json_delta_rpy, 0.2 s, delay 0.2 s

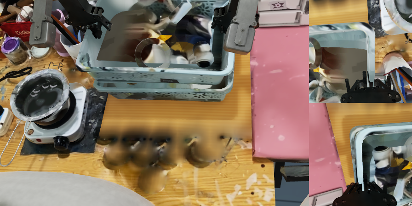R 522 -129 108, 0 28 -96, -1 96 28, 4. L 527 173 123, 0 -14 -99, 0 99 -14, 4. Camera 8 -195 688, 49 28 -82, 17 -96 -23

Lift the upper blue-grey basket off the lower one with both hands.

{"right": {"position": {"x": -1.5, "y": -0.5, "z": 17.5}, "rotation": {"roll": -0.6, "pitch": 0.1, "yaw": -0.5}, "grip": 0.00}, "left": {"position": {"x": -1.1, "y": -0.1, "z": 15.3}, "rotation": {"roll": -0.6, "pitch": 0.2, "yaw": 0.0}, "grip": 0.00}}
